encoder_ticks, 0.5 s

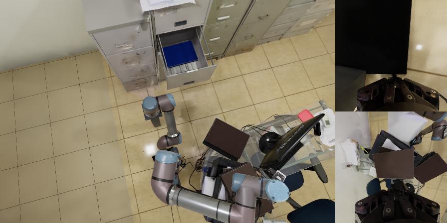R joints 65 -97 68 -82 -95 -28, 480 -413 1335, 28 -24 -93, -1 97 -25, 1. L joints -1 46 25 -171 -88 -11, 136 -267 17, 3 -18 -98, 98 18 0, 0. Camera 39 -107 2306, 6 23 -97, 97 -26 0
2786,945,2823,1120,962,1729,1,2037,2568,2332,105,1048,1928,0

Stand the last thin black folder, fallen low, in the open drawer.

2786,945,2823,1120,962,1729,0,2046,2524,2478,21,1055,1881,0
